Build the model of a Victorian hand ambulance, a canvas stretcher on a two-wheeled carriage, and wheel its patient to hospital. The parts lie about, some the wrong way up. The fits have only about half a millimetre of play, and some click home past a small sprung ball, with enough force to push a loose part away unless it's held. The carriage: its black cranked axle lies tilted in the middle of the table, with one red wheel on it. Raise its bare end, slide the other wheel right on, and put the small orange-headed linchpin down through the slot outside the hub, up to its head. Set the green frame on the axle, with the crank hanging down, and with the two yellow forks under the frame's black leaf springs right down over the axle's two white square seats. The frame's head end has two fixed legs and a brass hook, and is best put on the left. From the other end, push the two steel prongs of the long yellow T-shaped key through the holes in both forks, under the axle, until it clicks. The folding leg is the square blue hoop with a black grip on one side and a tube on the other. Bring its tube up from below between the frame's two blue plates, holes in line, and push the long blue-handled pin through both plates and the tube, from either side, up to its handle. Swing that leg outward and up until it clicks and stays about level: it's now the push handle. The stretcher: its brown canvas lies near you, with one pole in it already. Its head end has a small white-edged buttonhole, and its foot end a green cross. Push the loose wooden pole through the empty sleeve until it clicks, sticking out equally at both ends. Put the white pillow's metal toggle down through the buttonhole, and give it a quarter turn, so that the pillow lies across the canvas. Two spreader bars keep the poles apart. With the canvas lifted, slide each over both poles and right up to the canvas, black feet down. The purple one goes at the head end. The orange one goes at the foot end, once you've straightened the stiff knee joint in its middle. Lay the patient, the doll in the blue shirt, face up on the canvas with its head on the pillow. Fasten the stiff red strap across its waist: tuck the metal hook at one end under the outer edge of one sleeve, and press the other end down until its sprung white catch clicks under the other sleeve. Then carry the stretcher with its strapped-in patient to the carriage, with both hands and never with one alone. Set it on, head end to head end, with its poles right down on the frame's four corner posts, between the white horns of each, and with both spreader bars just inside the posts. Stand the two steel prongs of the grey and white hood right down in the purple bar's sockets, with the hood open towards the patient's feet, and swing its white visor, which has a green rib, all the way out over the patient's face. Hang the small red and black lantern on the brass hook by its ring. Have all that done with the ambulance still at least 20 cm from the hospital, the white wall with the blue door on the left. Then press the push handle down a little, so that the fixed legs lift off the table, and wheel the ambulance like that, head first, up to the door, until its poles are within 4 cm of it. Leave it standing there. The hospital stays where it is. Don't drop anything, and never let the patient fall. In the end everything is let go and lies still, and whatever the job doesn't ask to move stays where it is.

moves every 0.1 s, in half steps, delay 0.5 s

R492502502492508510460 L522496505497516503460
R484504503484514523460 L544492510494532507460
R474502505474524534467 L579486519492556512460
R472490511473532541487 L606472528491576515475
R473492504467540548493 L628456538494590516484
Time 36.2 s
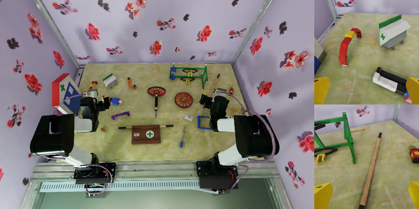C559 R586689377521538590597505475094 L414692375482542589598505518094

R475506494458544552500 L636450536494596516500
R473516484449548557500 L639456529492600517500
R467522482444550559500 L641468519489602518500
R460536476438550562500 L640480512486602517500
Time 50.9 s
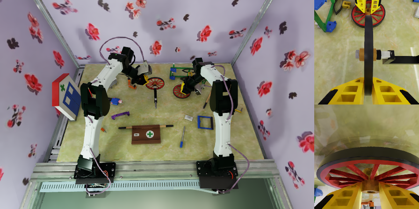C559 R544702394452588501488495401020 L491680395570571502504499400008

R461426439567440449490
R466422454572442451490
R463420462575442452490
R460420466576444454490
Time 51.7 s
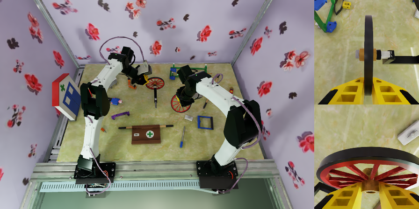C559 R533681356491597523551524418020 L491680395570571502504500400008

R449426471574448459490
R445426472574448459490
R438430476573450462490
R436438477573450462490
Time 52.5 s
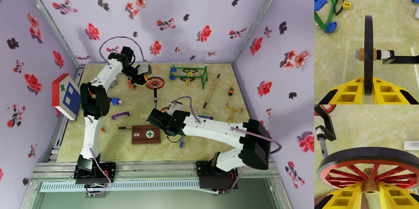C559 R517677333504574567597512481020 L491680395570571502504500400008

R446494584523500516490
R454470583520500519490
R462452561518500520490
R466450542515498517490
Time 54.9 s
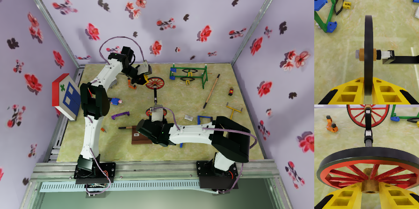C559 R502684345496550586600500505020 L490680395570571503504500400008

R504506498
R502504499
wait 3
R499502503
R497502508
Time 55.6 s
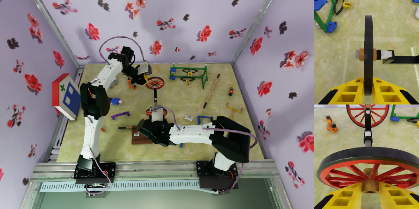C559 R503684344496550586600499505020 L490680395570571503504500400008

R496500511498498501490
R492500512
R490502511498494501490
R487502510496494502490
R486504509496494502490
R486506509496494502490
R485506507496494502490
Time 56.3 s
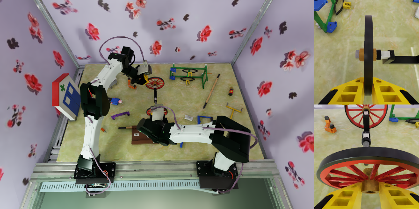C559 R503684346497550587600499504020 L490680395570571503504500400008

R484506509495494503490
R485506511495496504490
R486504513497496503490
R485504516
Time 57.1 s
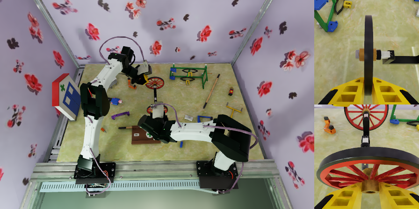C559 R504684349496551586600497506020 L490680396569572504504501400008

R485502511 L500500496
R485502511 L500500496
R487502510 L502500495
R488502508 L504500494
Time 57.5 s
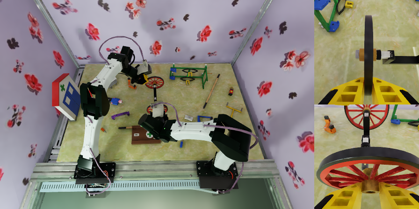C559 R503684349495551586600497507020 L490680396570572504505501400008

R490500507 L505500491
R491498504 L507500490
R495496503 L507500490
R495494503 L507500490
R497494503 L507500490
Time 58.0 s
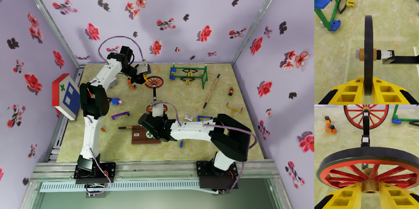C559 R503685350495552586600498507020 L489680397569572505506502400008

R497494503 L507500490
R499494503 L507500490
R499494503 L505500491
R499494503 L505500491
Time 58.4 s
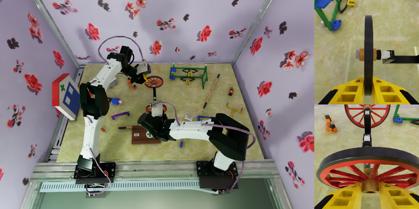C559 R502685350495552585600498507020 L489680397569572505506502400008

R499496503 L505500491
R499496503 L505500491
R501496502 L505500491
R505508491 L497500512507500501493
R503508488499498494490 L493500519509498500493
R504508489499498494490 L495500518509498500493
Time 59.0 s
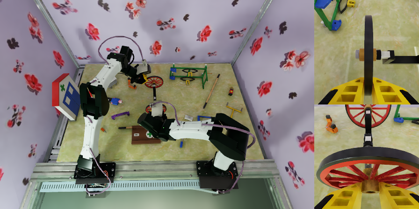C559 R501684351494552585600500507020 L490680396570572503505500400008

R504506498497498495509 L495500518507498501493
R505504511497500497500 L495500518507498501493
R503502516495500498500 L495500518507498501493
R498502519493500499500 L494500516507498501493
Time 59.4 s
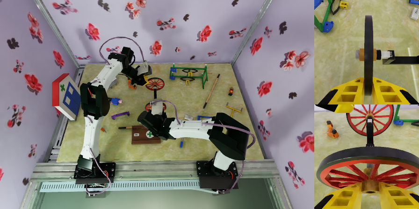C559 R501683352494551586600502506020 L491680394570571500503497400008

R496502520493498499500 L493504514505498502493
R497504517493496499500 L494506511
R497502512495496498500 L495506509
R495504513494496496500 L497506508
R495504513496496495500 L497506508
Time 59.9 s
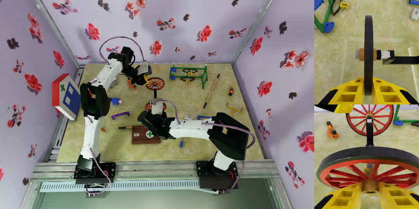C559 R501683354495551586600503504021 L491679394570571501503498400008

R496502511496494495500 L496506506
R495502504497494497500 L495506504
R495502503497494497500 L496508502
R495502503497494497500 L496508502
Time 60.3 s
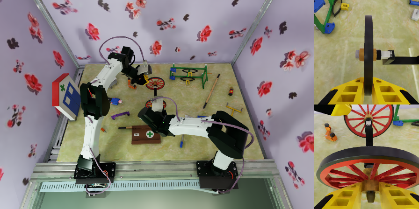C559 R501683356495552585600504503021 L491679394571571501503498400008

R495502503497494497500 L496508502
R495502503497494499500 L496508502
R494500501 L498506501
R496500500 L498506501
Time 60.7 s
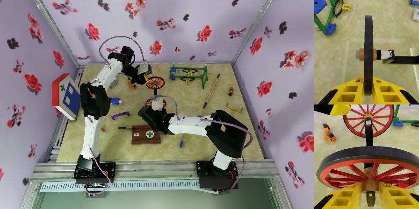C559 R502683357495552585600503503021 L491679395571571502503499400008

R496498500 L498506501
L500504500
L500504500
L500504500
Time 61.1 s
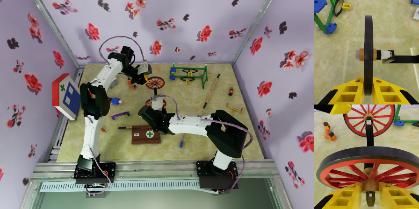C559 R501684357494553585600502505021 L491679395570571502504499400008

L500504500
L500504500
hold
hold
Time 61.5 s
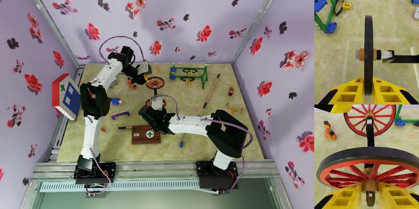C559 R501684357494553584600502506021 L490679395570572502504500400008

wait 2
R498498505
R498498510
R498498510
R498498510
R499496507 L501504497
R499496507
R499496507 L501502497
R499496507
R499496507 L501504497
R501496506 L503504497
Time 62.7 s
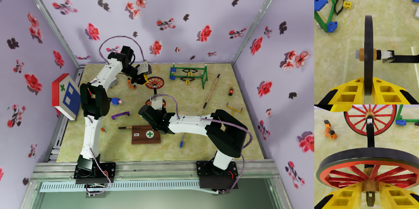C559 R501684358494554584600502507021 L490679395569572503504500400008

R502496504 L503504497
R502496504 L501504497
R501496502 L501504497
R501496502 L501504497
R501496502 L503504497
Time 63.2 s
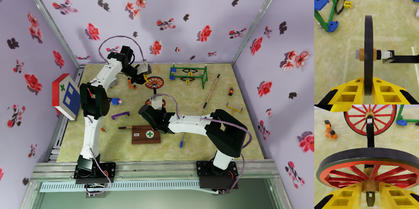C559 R501684358493554584600502507021 L490679396569572503504500400008

L501504497
L501504497
L499504498
R502516499499502498490 L499522498
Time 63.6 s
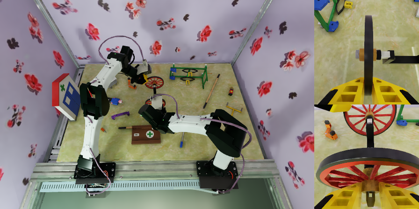C559 R501684359493554584600502507021 L490679396570572503504500400008

R500534500 L499540498
R500548500 L500552500
R500546500 L500546500
R502534499503500505490 L503534501
R504528498503500507490 L504528500
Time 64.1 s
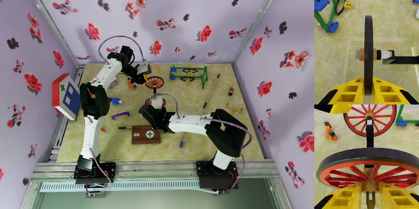C559 R501685359494554584600502506020 L490680395570571503504499400008

R504524498503500507490 L504524500
R504524498 L504522500
R504524498 L504522500
R504520498 L504518498
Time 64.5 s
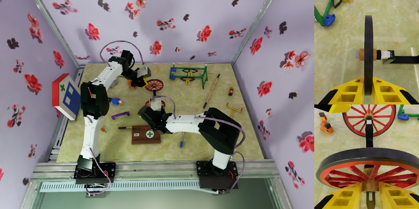C559 R500691359495555583600500506020 L489687396570571502505498400008

R504520498 L505520497
R505522497 L505522497
R505518497 L505518497
R505514497 L505514497
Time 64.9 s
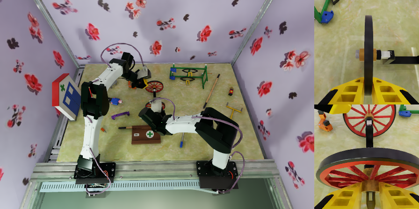C559 R500694359494555584600501506020 L489690396570571502505499400008

R505510497 L505510497
R505508497 L505510497
R505508497 L505508497
R505508496 L505508497
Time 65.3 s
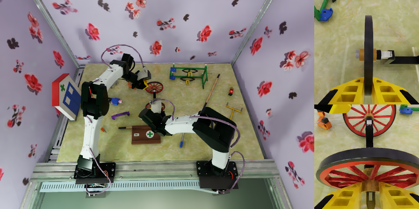C559 R500696359494555584600501506020 L489692396570571503505499400008

R505508496 L504508498
R505508497 L504508498
R505506496 L504508498
R505506496 L503508497
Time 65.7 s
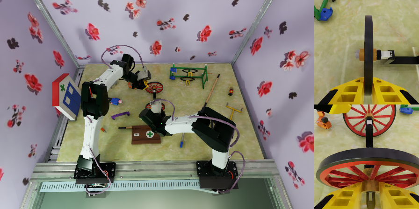C559 R500696359494554584600502506020 L489692396571571503505499400008

R505506496 L501508497
R503506497 L501508497
R503506497 L501508497
R503506497 L501508497
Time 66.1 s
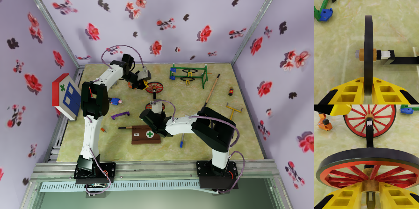C559 R500697359493553584600504506020 L489692396571571503504500400008

R503504497 L501508497
R503504497 L501506497
R503504497 L499506498
R503504497 L499508498
R503504497 L499508498
R503504497 L499508498
R504504498 L499506498
R504504498 L499506498
R504504498 L499506498
R503504497 L499506498
R503504497497500497514 L499506498497500503516
R503504497497500497514 L499506498497500503516
R504504498497500497511 L497506499496500502513
R504504498 L484494508
L475482514502494499500
L475482514502494499500
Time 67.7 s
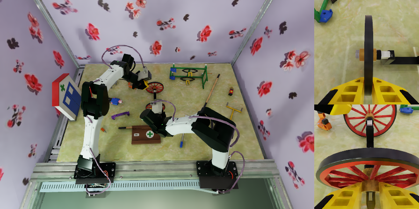C559 R501697359493553584600504506022 L490692396571571503504500400009

L481482511
L490482507
R496498502 L499482503
R496496502 L505482502
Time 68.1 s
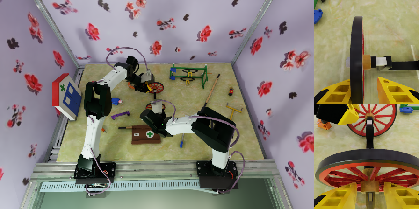C559 R501697359493554584600503506033 L493695394570572500501499400022

R495496503 L503482503
R495496503 L503482503
R495494503 L503486503
R496496502 L503486501
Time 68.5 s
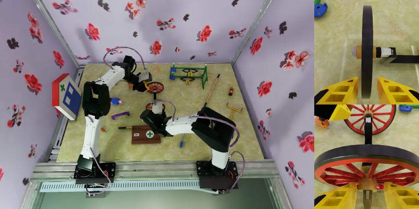C559 R501698359494555584600501506033 L490695395570572501504498400022

L503486501
L503488501
L503490501
L503490501
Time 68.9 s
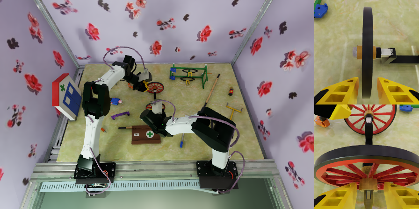C559 R501697359494555584600502506033 L490695395570572501504498400022

L502490499
L500492500
L500496500
hold
L502504499
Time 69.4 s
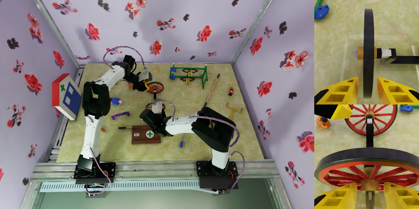C559 R501697359494554584600502506033 L490694395570572502504499400022

L502504499
L500504500
L500504500
L500504500
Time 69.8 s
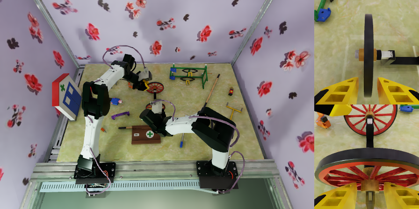C559 R501697359493554584600502506033 L490693396570571502504500400022

L500504500
L500504500
L500504500
R503486477 L479484498
R505472454 L459464497
R512440450503488501500 L437462474503506512500
R518416454505478502500 L418462452510514522500
R536410479506456499500 L401482409517526543500
R540416495504434494500 L389512375521536561500
R538440507505422491500 L380538355524542575500
R519450509509414496500 L373548358526546580500
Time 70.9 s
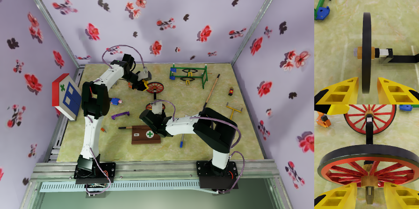C559 R500691355489554584599506509033 L485690394568573502503500400022

R501470497510410498500 L369548364530548583500
R491480491511406499500 L371544372532550584500
R490486487512406501500 L371542377533550586500
R489488485513406505500 L369538382536550587500
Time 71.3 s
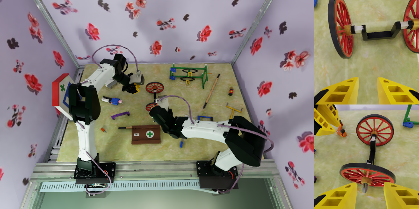C559 R508677355473553581596507527033 L472687378552585501491507401022

R490496483515404509500 L368536387536548587500
R491504480515402509500 L368534391533546586500
R494526483515396509500 L386526416528538575500
R498536486516392510500 L401520438524530566500
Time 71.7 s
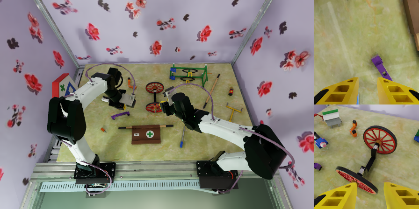C559 R514673359448553567582506557033 L454691353518598504465510407022

R500550480515394513500 L432510472515520548500
R503558472511396515500 L455508492509512533500
R503566463509406516500 L471504504506506522500
R508570461508416516500 L478508501501504517500
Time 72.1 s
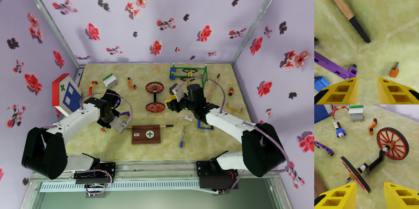C559 R518675362426551545555506583033 L438696331486597519441507419022

R510574456503430516500 L481510498500502515500
R512574455499440516500 L480510496500502513500
R507548453496458515500 L485510496499502512500
R502522453492474517500 L490506498499502507500
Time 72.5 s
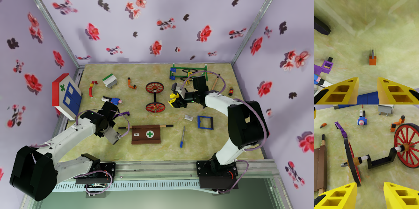C559 R521684367414549511514502599033 L432696328474593528435504424022

R498500457491486515500 L496504500
R496494471491492515500 L497504499
R495496476489496514500 L499504498
R494496478488496512500
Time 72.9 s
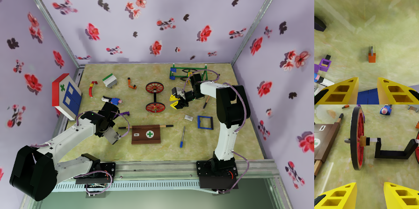C559 R523697366414549487484497599033 L430697328470591528434502425022

R496498482487498510500
R499502487490500507500
R499502494493500503500
hold
